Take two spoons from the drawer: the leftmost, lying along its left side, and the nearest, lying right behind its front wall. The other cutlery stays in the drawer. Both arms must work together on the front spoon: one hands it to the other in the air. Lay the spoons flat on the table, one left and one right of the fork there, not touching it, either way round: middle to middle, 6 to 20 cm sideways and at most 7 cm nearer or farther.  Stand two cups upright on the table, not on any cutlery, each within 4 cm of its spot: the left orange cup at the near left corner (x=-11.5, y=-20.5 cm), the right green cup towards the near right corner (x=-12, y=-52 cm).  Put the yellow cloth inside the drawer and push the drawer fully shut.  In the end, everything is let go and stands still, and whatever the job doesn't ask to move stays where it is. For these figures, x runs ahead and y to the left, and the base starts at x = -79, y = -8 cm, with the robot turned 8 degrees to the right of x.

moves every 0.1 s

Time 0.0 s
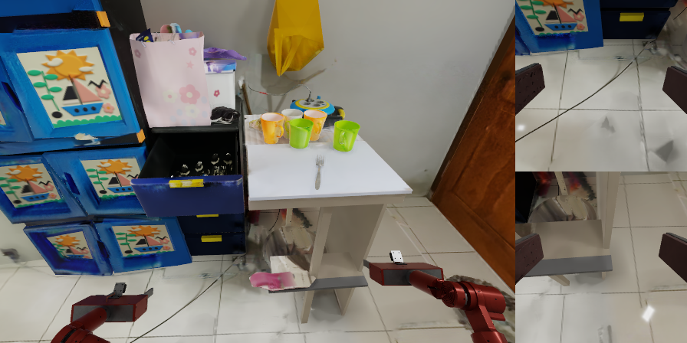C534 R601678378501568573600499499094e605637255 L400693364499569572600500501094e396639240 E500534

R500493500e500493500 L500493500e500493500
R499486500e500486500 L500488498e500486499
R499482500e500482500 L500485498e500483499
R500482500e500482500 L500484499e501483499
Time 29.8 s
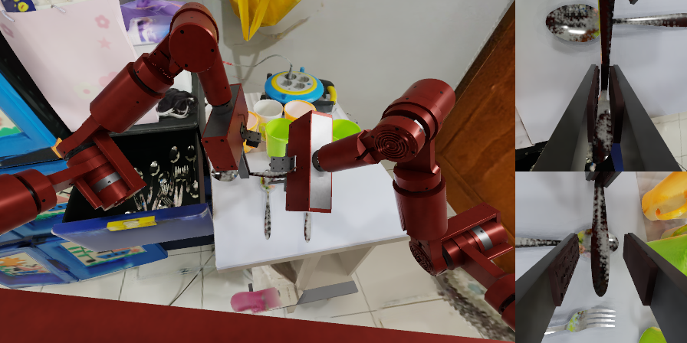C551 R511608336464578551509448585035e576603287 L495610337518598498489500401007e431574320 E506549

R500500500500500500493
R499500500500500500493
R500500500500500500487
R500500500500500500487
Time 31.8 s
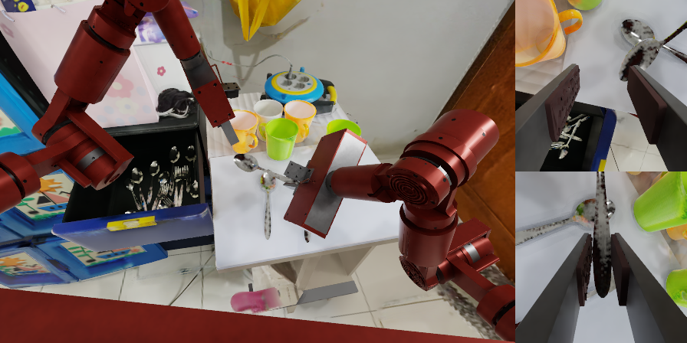C551 R521607328478575562552455573014e571607282 L488593353527596510540498408037e426566322 E506549

R523498482497528510490 L487491532499470494500
R523498482497528510490 L487490533500470494500
R523499484498528510490 L488491532500471494500
R524500487497529510490 L488491532500471493500
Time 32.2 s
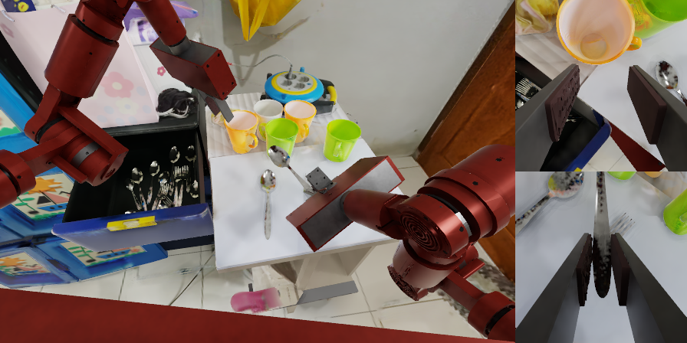C551 R531607321495575566584468543014e565608279 L483589367529593522576491436037e423566323 E506549

R524502491497529509490e493496500 L491500531500473494500
R525504494498529509490 L494510530500477495500
R525507499498529510490 L500515519500488497500
R524509502497529510490 L504517508
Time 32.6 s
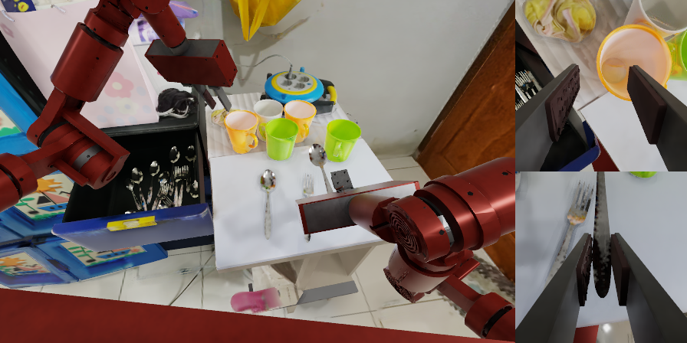C551 R541609319512578562599483502014e563608278 L481592378528591529590486458037e423568323 E506549

R525512506497529510490 L503511503
R524513509498528510490 L500502501
R524517510497528509490
R523521509497527509490
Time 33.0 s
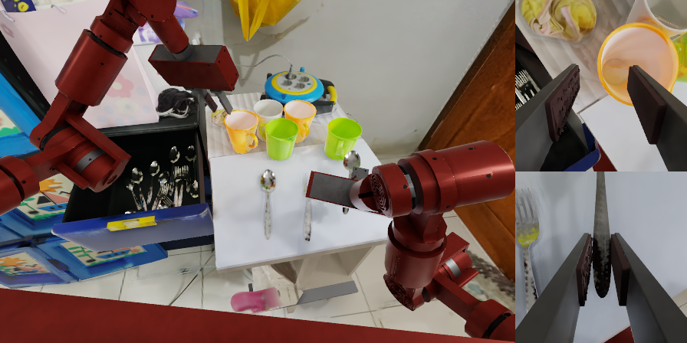C551 R552615322524583551592497461014e564610276 L481594378528591529590486458037e423569323 E506549

R514521505499516505490
R505520501499505501490
R501515500
R500509500
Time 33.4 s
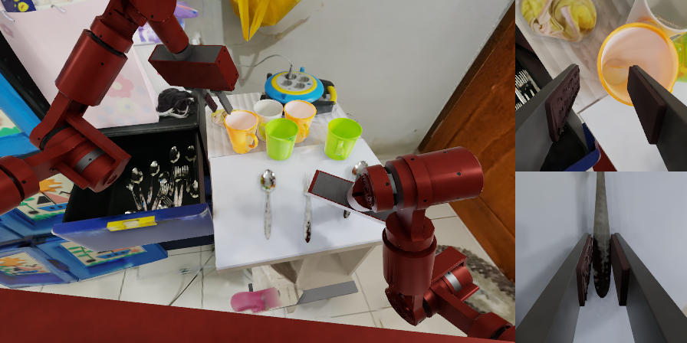C551 R554623323527584547587499451014e565615272 L481594378528591529590486458037e423569323 E506549

R500504500
Re505500503
Re504499503
hold
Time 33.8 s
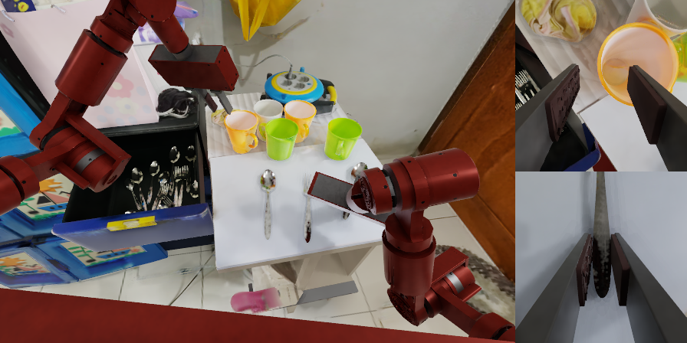C551 R554623323527584547587499452014e566615272 L481594378528591529590486458037e423569323 E506549

hold
hold
R500500500500500500522
R500500500500500500522
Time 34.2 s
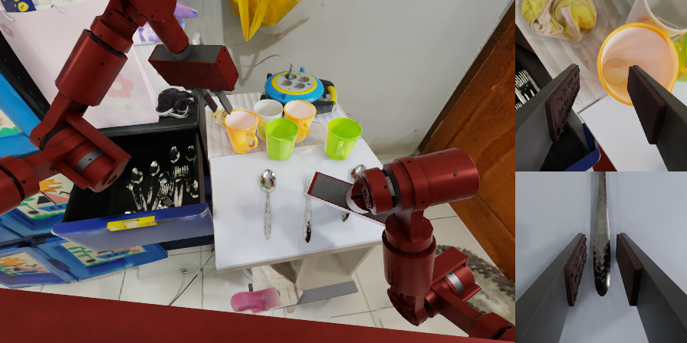C551 R554623323527584547587499452029e566614273 L481594378528591529590486458037e423569323 E506549

R501490505500500500512
R502479509
R507463521502495501500
R511451531504490502500
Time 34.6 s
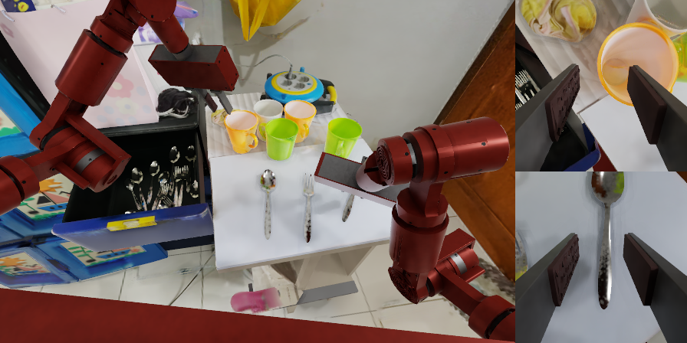C551 R556612329523584550590501456035e568608279 L481594378528591529590486458037e423569323 E506549

R518457539507481502500
R524468542510472503500
R526474542510470504500
R527475542510471504500
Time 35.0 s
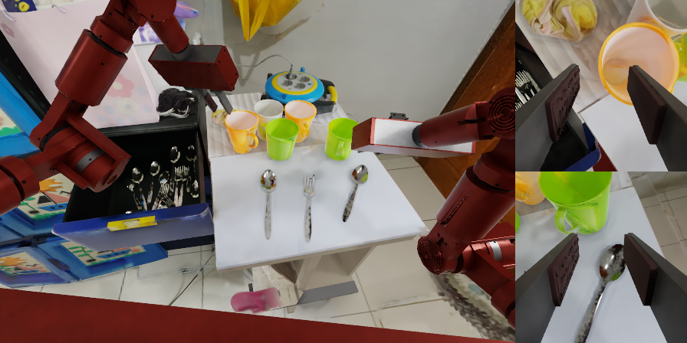C551 R566598347496576565600508497035e581604287 L481594378528591529590486458037e423569323 E506549

R520486543509475504500
R514498544507479504500
R506508530503489502500
R498512516
